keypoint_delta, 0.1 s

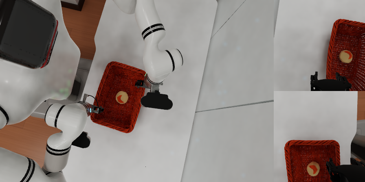R -186 771 60, -3 99 16, -96 -8 29, 61. L 42 770 142, -6 100 4, -98 -7 16, 62. Camera 892, 0 99 16, 100 0 0

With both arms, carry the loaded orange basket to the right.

R501500499505500498496500499 L487499473497500506501501485
